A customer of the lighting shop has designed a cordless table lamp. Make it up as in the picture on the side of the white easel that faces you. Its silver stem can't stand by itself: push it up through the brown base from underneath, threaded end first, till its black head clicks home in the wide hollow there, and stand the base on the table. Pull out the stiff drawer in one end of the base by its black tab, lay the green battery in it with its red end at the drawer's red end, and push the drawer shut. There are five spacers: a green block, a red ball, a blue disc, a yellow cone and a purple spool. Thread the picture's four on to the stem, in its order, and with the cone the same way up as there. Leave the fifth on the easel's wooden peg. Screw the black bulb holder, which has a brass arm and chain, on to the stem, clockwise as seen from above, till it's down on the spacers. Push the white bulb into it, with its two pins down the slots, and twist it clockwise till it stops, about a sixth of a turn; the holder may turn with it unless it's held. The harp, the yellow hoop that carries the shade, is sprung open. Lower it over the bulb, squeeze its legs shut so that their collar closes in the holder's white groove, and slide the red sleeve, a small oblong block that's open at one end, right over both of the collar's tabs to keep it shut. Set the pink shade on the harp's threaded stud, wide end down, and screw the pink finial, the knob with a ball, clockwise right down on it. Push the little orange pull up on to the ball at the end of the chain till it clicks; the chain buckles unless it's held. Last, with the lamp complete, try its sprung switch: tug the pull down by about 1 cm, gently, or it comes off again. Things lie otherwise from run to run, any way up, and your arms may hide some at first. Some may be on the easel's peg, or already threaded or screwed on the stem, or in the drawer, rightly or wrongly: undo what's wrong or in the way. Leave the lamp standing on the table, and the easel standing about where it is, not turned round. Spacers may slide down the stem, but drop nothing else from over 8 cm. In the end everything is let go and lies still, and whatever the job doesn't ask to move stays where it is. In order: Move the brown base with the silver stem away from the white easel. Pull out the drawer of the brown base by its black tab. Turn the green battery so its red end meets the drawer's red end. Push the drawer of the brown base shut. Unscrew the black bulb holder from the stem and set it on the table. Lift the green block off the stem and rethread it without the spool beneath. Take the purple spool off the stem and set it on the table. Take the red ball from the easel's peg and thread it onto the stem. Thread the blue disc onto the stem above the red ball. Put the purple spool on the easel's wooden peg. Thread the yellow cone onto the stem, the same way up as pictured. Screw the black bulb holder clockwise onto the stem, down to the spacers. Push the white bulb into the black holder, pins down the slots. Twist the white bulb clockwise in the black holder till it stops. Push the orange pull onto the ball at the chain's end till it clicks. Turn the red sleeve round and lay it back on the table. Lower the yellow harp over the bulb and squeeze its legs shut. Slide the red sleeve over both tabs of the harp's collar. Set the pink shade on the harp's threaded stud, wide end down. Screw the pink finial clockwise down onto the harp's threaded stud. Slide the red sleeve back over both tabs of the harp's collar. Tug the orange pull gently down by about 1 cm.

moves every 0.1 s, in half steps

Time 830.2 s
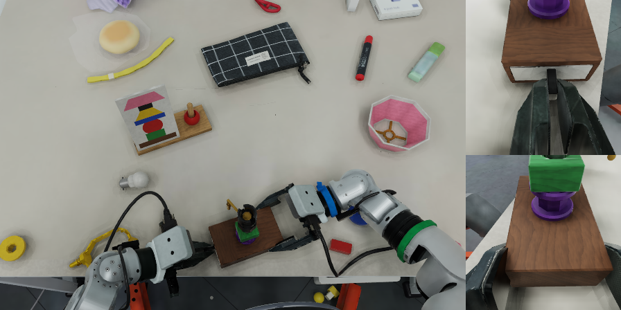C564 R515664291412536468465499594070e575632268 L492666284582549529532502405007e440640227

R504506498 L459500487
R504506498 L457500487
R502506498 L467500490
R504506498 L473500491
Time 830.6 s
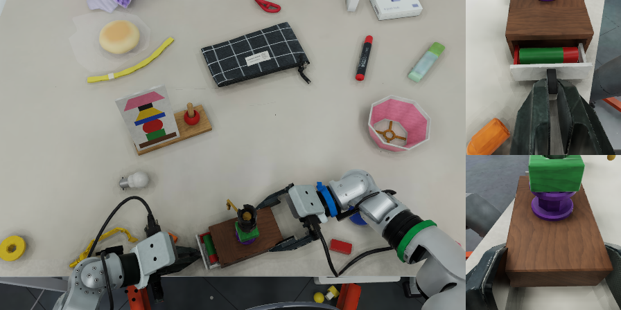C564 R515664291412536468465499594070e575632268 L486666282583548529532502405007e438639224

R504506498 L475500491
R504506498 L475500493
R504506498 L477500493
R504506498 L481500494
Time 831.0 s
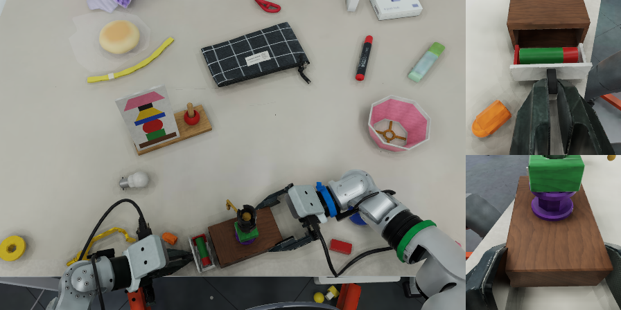C564 R515664291412536468465499594070e575632268 L483666281583548529532502405007e438638222

R504506500 L486500496
R508506501 L490500499
R510506501 L498502500
R510506501 L504502502
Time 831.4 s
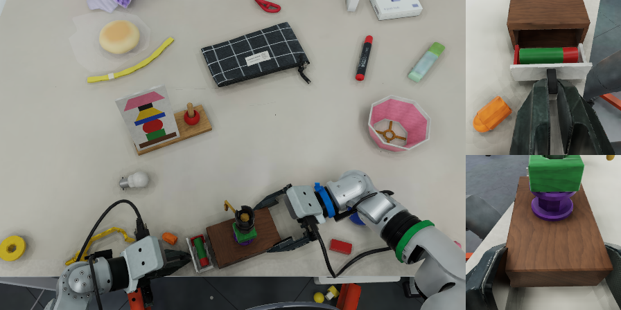C564 R514664291412535468465499594070e574633268 L482666281583548529532502405007e437637222

R510506501 L506502503
R510506501 L506502503
R508506501 L504502500
R506504501
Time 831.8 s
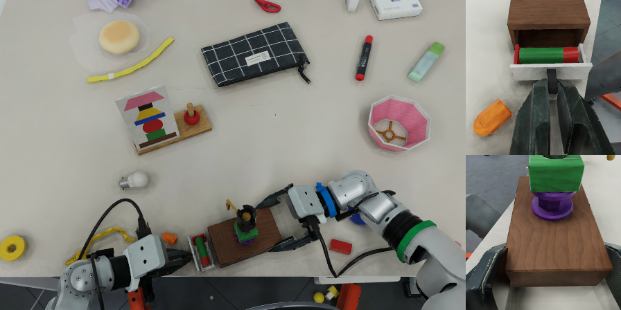C564 R515664291412536468466499594070e575632267 L483666281583548528532501405007e437638223

R504504500
R504504500
R504504500
R504504500
R504504500
R502504500
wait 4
L500500498500500500516
L500500498500500500516
L500498500500500500513
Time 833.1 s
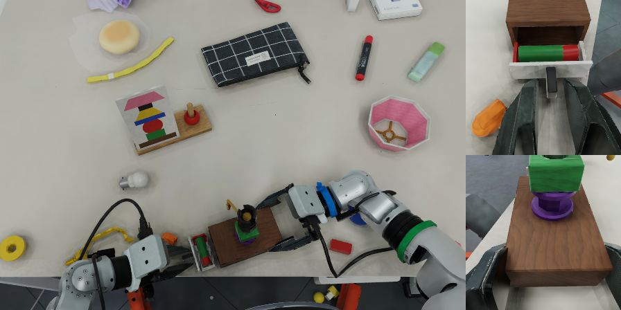C564 R515664291412536468466499594070e575632267 L483667281582549528532502405021e438638223

hold
hold
hold
hold
L490476497
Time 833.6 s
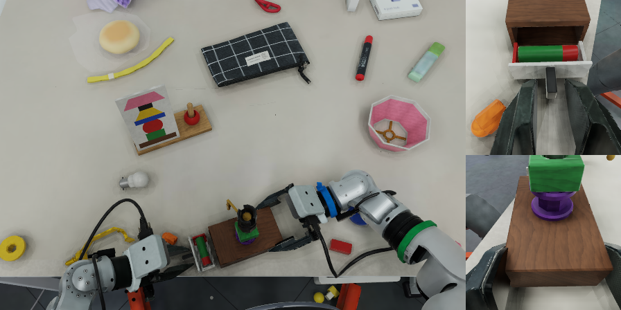C564 R515664291412536468466499594070e575632267 L483667281582550528531502405021e437637222

L481456492
L473438491
L471434493
L480452498
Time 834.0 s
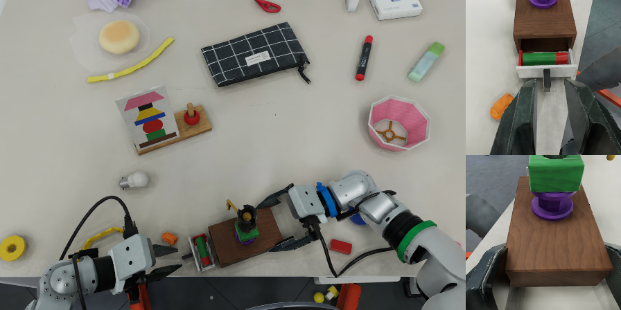C564 R515664291412536468466499594070e575632267 L479658279582550528531502405021e434632221

L490474501
L498490502
L498496502
hold
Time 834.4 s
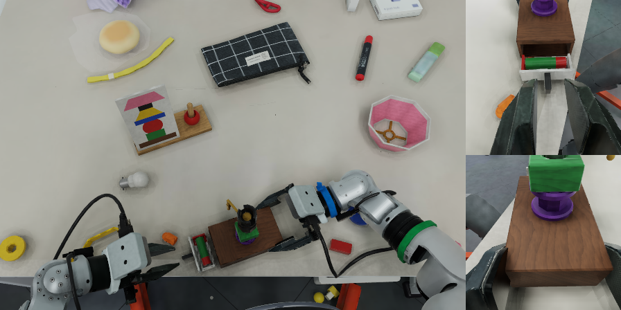C564 R515664291412536468466499594070e575632267 L478656279582549528531502405021e434631220

L496498502
L496498502
L496498502
L496498502
L496498502
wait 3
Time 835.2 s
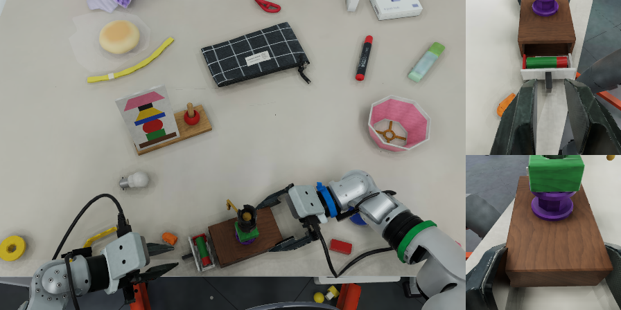C564 R515664291412536468466499594070e575632267 L478656279582549529532502405021e434631220

hold
L509500507496500514537
L520498516493502527537
L529504515486502535524
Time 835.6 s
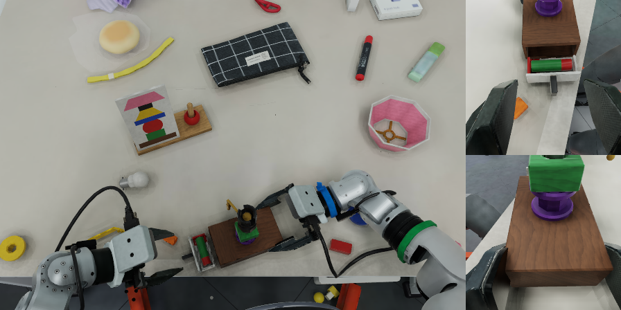C564 R515664291412536468466499594070e575632267 L480655282578557527530504405055e432629225

L527512509482500536506
L522518500480496536500
L518518498482496536500
L511518493485496527500
